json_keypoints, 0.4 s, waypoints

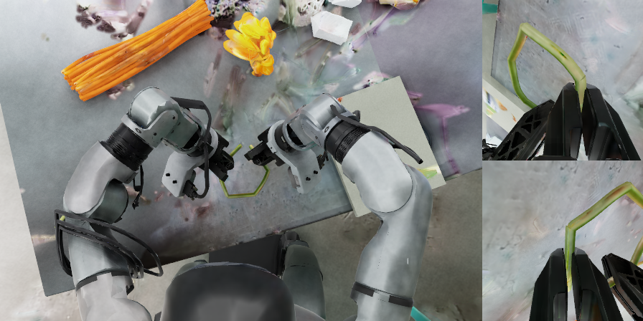R 264 -20 61, -20 41 -89, -58 68 45, 3. L 252 33 65, -19 -42 -89, 59 67 -45, 3. Camera 151 1 871, 13 1 -99, 4 -100 -1
{"right": {"points": [287.9, -69.5, 167.5, 270.7, -27.5, 55.8, 257.3, -11.8, 66.2]}, "left": {"points": [274.9, 83.2, 171.4, 258.3, 40.4, 59.9, 244.8, 25.1, 70.1]}}

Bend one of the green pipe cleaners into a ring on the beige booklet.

{"right": {"points": [289.9, -69.9, 168.9, 272.9, -28.6, 57.1, 261.1, -15.0, 65.7]}, "left": {"points": [276.1, 84.4, 170.9, 258.3, 42.4, 59.4, 246.5, 28.8, 68.2]}}
